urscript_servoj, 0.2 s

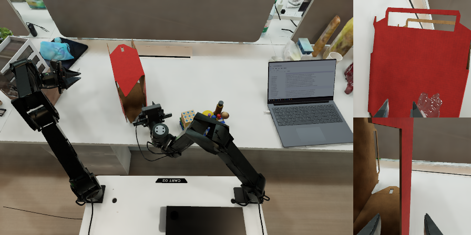R joints 62 135 64 78 44 -5, 358 117 107, 95 30 6, 30 -95 -2, 41. L joints 34 138 128 -80 69 1, 479 437 156, 51 -77 -37, 21 -31 93, 22. Camera -177 4 869, 53 -1 -85, 0 -100 2
servoj([1.0810, 2.3491, 1.1132, 1.3644, 0.7723, -0.0814]) # right
rq_move(137) # right
servoj([0.6007, 2.4166, 2.2417, -1.3881, 1.2007, 0.0222]) # left
rq_move(192) # left

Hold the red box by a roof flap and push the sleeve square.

servoj([1.0806, 2.3489, 1.1147, 1.3680, 0.7695, -0.0801]) # right
rq_move(136) # right
